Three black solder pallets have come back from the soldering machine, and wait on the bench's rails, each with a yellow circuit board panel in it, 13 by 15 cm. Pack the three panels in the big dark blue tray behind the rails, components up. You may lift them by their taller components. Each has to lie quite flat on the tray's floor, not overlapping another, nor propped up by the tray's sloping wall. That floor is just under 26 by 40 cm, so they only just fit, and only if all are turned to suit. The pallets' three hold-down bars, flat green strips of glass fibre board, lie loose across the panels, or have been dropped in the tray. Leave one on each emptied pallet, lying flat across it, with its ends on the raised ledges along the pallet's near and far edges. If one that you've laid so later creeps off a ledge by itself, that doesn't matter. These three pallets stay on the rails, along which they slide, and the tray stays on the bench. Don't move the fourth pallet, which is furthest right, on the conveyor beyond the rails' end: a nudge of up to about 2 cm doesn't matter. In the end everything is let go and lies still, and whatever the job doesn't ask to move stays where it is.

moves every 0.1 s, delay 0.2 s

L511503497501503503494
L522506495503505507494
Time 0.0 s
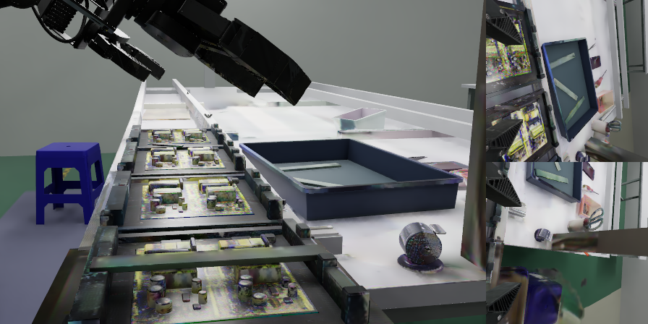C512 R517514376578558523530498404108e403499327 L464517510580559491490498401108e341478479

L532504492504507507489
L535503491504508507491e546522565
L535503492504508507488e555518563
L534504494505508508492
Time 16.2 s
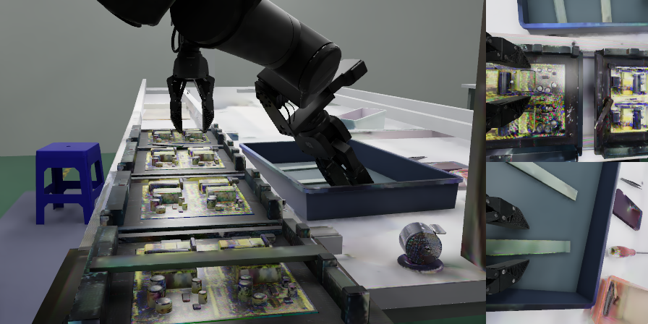C512 R554563464553580530550500413050e481481378 L475546530503597476401499483047e397441547

R499500501500500501461 L501500499500500499462
R499501500500500500478 L501500499500500500466
R498501500500499500478 L501500499500500500465
R498501501500499500478 L501500499500500500465
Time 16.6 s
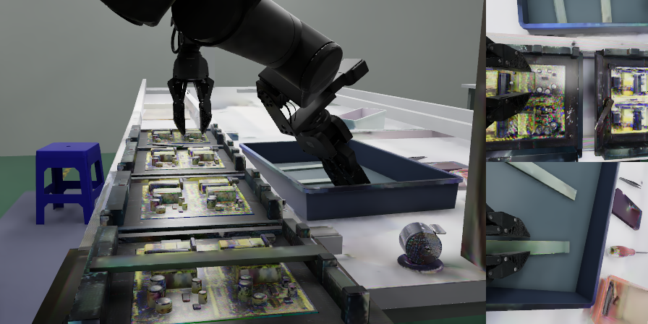C512 R554563464552580530550500413024e481480378 L475546530504597476401500483036e397441547

R499501500
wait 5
R499489500 L501497498
R499477500 L501493496
R503465502 L501484493
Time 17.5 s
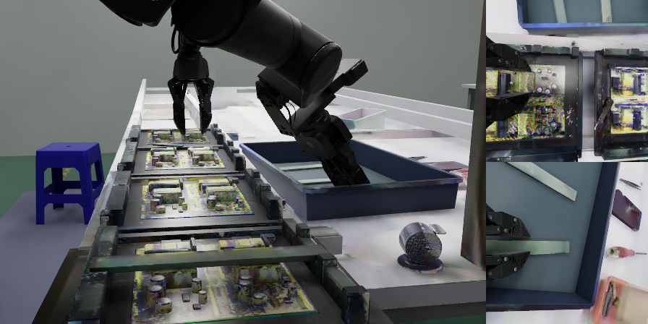C512 R553562464552580530551500414024e481480377 L475546530504597476401500483036e397441547

R505460503 L502477493
R503461498 L508473492500496499490
R501461493501501499490 L512472490500493499490
R498463487 L520480484500488499490
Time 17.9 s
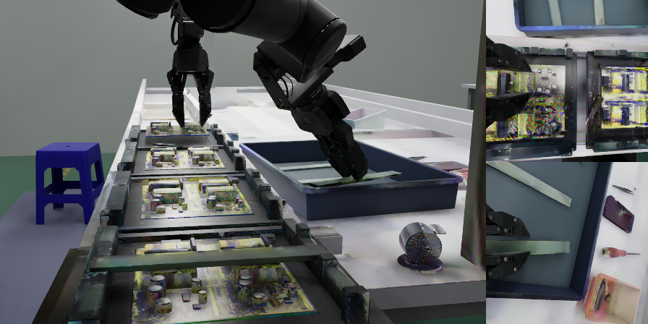C512 R552551463551580530551500414024e484478373 L475540526503597476402499482036e396440547

R496465486501502499490 L525489480500484499490
R494471481501503499490 L526494475500484499490
R491475479 L526494475500483499490
R489483474501502499490e498501468 L526494475500483500490
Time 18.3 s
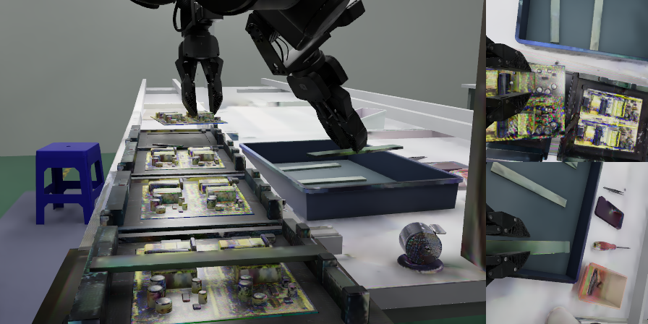C512 R549539457552580529549499413024e485477364 L483534520508597478407499462036e401441548

R488487471501503499490 L527495476500484499490
R487493470 L528496477500484499490
R487494471501502500490 L528497478500483499490
R487495470501503500490 L527498477500482499490e535522488
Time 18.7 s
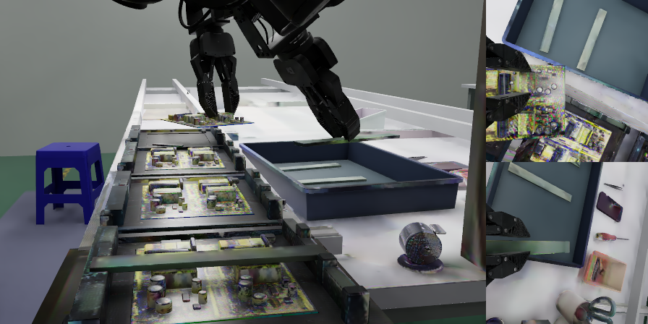C512 R544533446553580528547499412024e484478352 L493534510514597481421499439036e414444546

R487494470501503499490 L526499477499482500490e534527485
R487495470501503499490 L526501475498482500490
R487495470501503499490 L527501477499482500490
R487495469501503500490 L527501476498482500490
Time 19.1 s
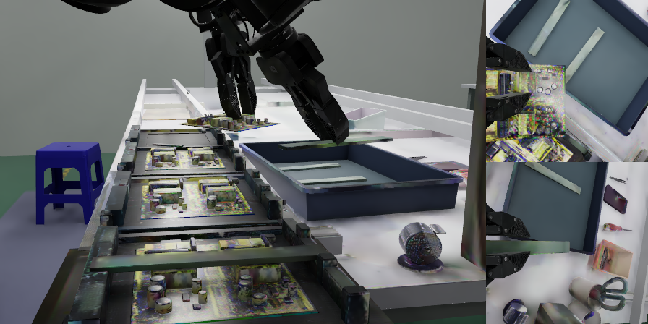C512 R537532434554580526545499411024e479480339 L504534500519597486440501420036e429452541

R486495469501503500490 L527501477498481500490e525505485
R488495469501504499490e481500472 L526502478499481500490e522497488
R487495469501503499490e480499473 L526501481501482500490
R486495469500503499490 L526501478500482500490
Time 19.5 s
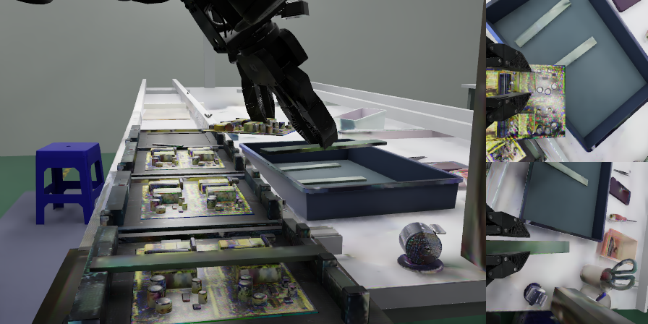C512 R531532421554580525542500409024e473479327 L514534490522597491463500407036e441459533

R487495469500503499490 L526501478499482500490
R487495470501503500490 L525501478499482500490
R487495469501503500490 L525501478500481499490
R487495469500503499490 L525502477500481499490
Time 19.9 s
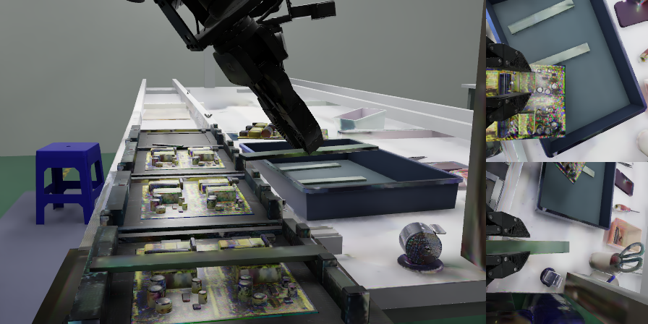C512 R524531409555580523539500408024e465477316 L525535481523597497489500401036e449461527

R486496469500503499490 L524503476499482500490
R486496469 L521502479499484500490
R487496468500503499490 L519501482499486500490
R487495468500503499490 L511501490499493500490
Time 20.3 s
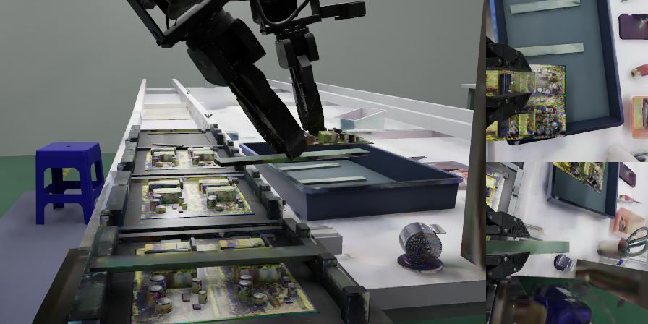C512 R517530396556580522536500407024e457469304 L535536472524597504516501401036e456465518

R486496469500503499490 L504500497e505490501
R487496468500503499490 L501499502e503487506
R485496469 L503497505
R485496468499502500490 L503497503
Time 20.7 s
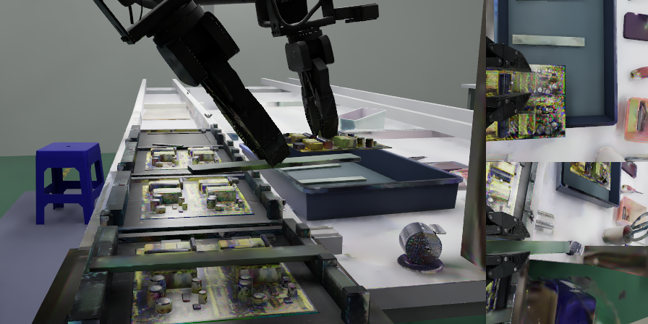C512 R511529383557580520532501405024e449455294 L538537467523597505524500403036e459465514

R485497468499503500490 L502498502
R485498469499503500490
R484498468499503500490 Le502489504
R484497468 Le503487504
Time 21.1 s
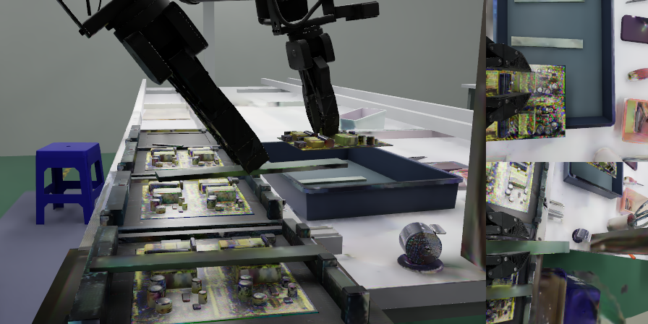C512 R505528371558580518529501404024e444435290 L538536468524597506524500403036e460463514

R485498469499502500490e496456507 L501498503
R491499480e500474506
R491500485500501500490
R492497485501501499490
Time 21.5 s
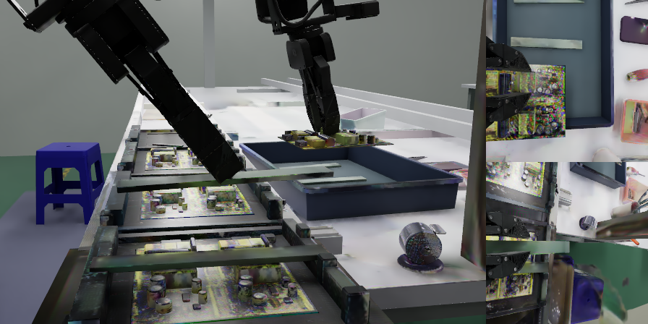C512 R499527359558580516526500404024e441418291 L538536468524597506524500403036e460461515

R492498483 Le503490502
R495498487500502500490 Le503489502
R497498490 L501499502
R498497493
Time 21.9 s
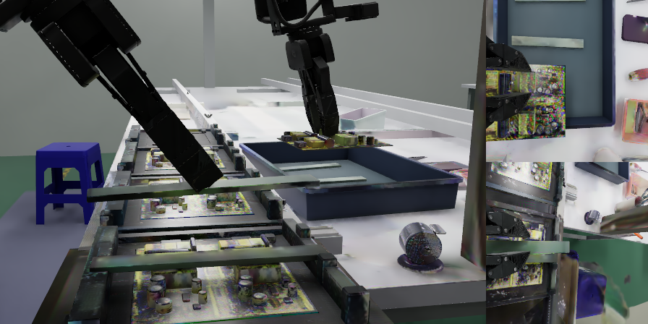C512 R495527352558580515525500403024e440411293 L538536468524597505524500403036e460459516

R499497494
R500497496
R500498496
R500498496 Le502491501
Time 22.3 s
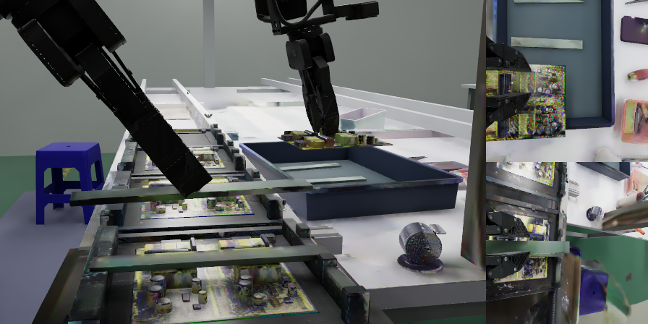C512 R494527349558580515524500403024e439407294 L538536468524597506524500403036e461458516

R501498496500501499490 Le502491501
R501497496
R502497498
R503498500
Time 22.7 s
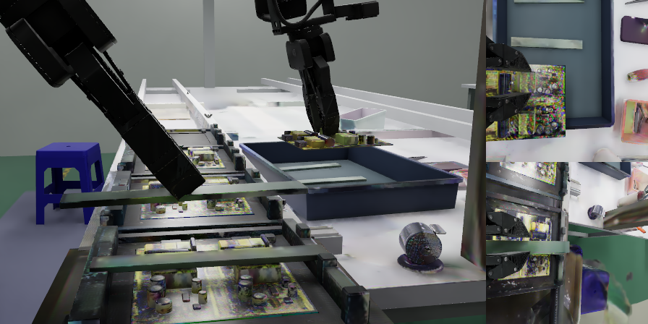C512 R492527348558580515524501403024e439406294 L538536468524597506524500403036e461456516

R503498501
R503498501
R504498501
R504497501
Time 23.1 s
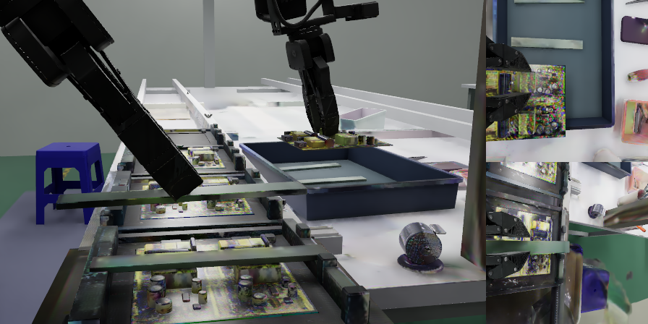C512 R492527347558580514524500403024e439406294 L538536468524597506524500403036e461456516

R503498501
R502499501
hold
hold
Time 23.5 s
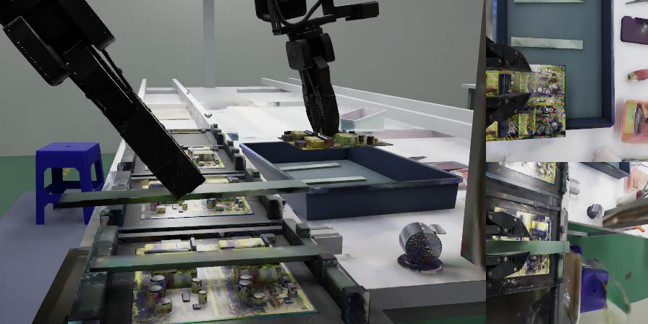C512 R493527347559580515524500403024e439406294 L538536468524597506524500403036e462456516

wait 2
L505512502
L511524504
L509533505
L507536503
L502535502
L499531500
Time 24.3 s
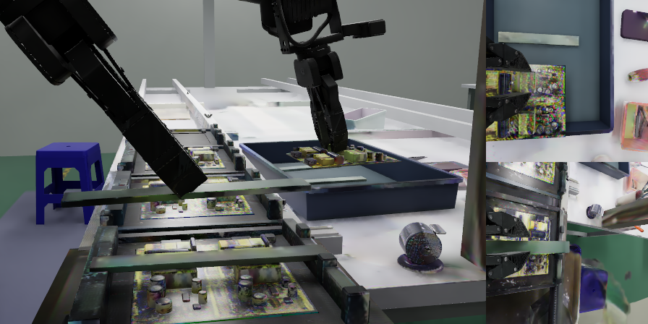C512 R493527347559580515524500403024e439406294 L543545470525597505525499403036e463458512

L498525500
L499519500
L499516500e499512493
L498514499e498511494
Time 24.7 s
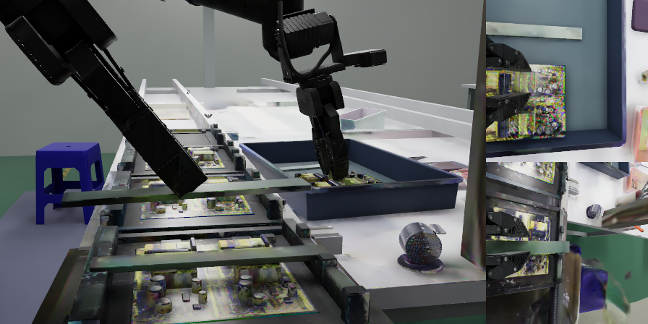C512 R493527347559580515524500403024e439406294 L543556470524597506524499403036e464462508

L497512497
L499509497
L499507499
L498505499500500501514
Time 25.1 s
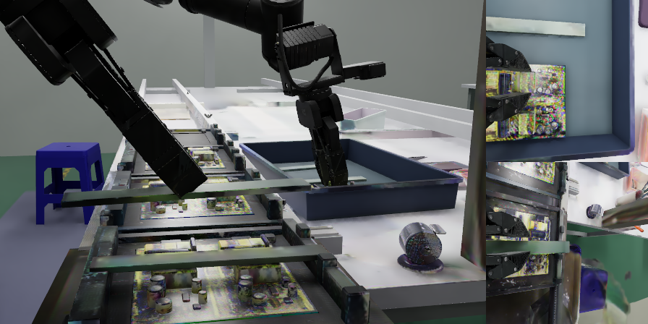C512 R493527347559580515524500403024e439406294 L543561471524597506525500403036e464465506

L499503499500500501505
L499502498
L499501498
L499501499
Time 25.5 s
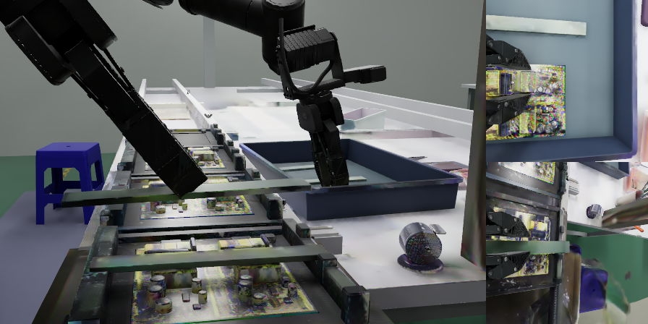C512 R493527347559580515524500403024e439406294 L543562471523597506525500403041e464466505

L499501499
L499501497
L500500495
L500500496
L501500496
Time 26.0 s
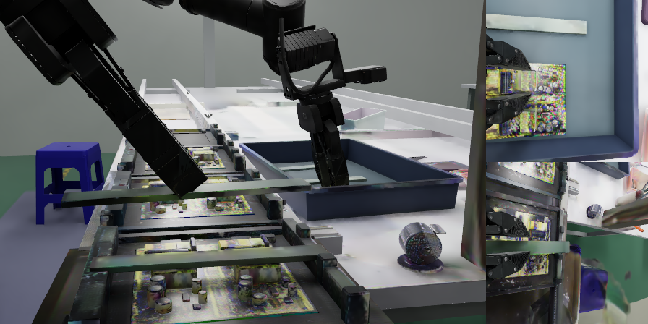C512 R493527347559580515524500403024e439406294 L543562470523597506524500403040e464466505

L501501496
L501501496
L500500498
hold
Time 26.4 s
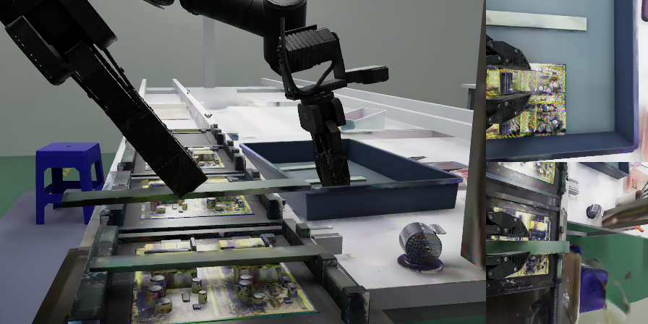C512 R493527347559580515524500403024e439406294 L544562469523597506524500403040e465466504

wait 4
L499493500500500500507
L499485502500500500507
L499476510500500499506
L498472518
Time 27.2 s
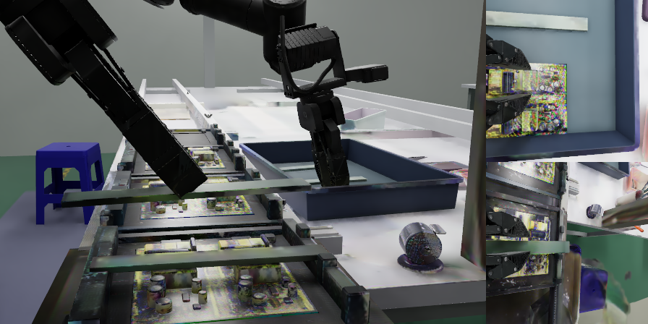C512 R493527347559580515524500403024e439406294 L543561468523597506524500403043e465465505

L495476526500500500500
L494480529
L493482533500499501500
L493483530
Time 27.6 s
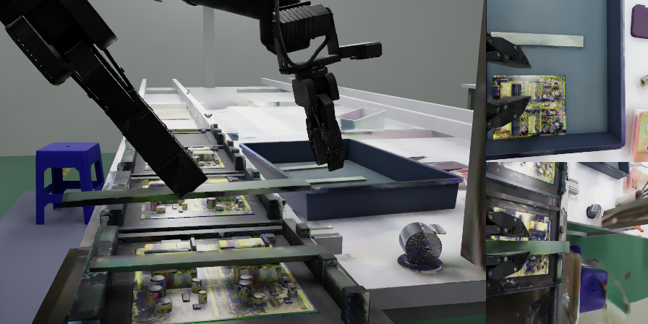C512 R493527347559580515524500403024e439406294 L541551475523597505524499403047e462462513

L497489521e492499510
L497491517e494501507
L495492516500500501500
L496492519
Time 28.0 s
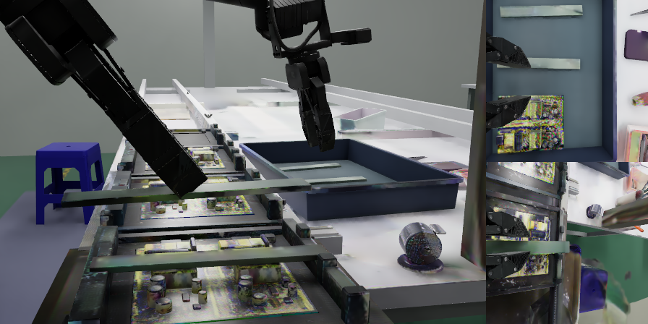C512 R493527347559580515524500403024e439406294 L539545484522597505524499403047e458459519

L498492515
L498493513
L498494511
L499495509500500501500
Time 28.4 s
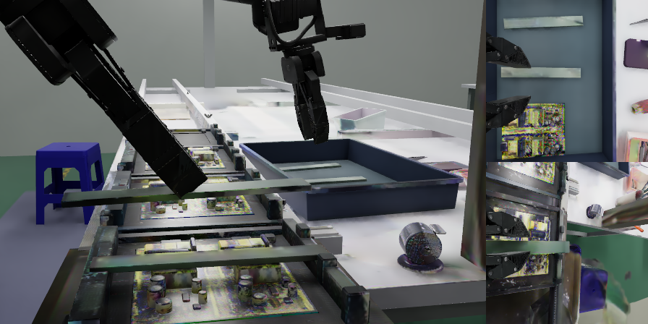C512 R493527347559580515524500403024e439406294 L537543490521598505525499403047e456458522

L499496508
L500497508
L499497507
L499497508
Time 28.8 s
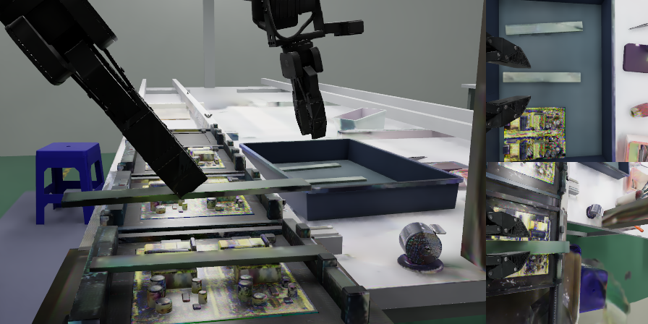C512 R493527347559580515524500403024e439406294 L536541492520598504524499403047e455457523

L499496507
L500497505
L500499503
L500499503
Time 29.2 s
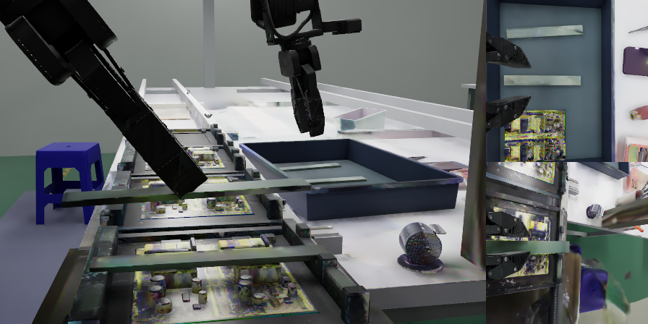C512 R493527347559580515524500403024e439406294 L536540494520598504524499403047e454456524

L500499503
L500500503
L500500502
hold
hold
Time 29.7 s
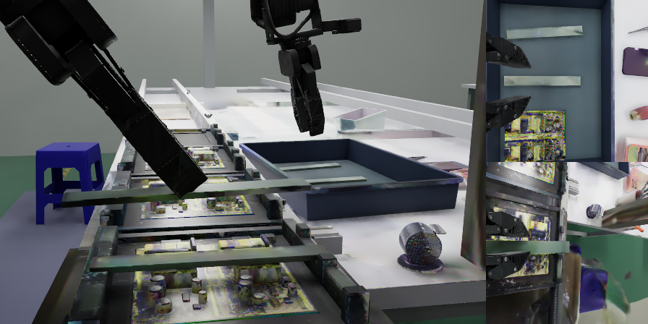C512 R493527347559580515524500403024e439406294 L536540494520598504524499403047e454456524

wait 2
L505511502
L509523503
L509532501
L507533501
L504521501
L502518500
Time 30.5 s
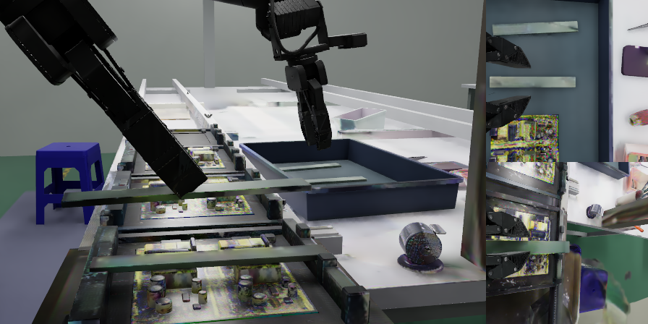C512 R493527347559580515524500403024e439406294 L540549496521598505524499403047e457458520

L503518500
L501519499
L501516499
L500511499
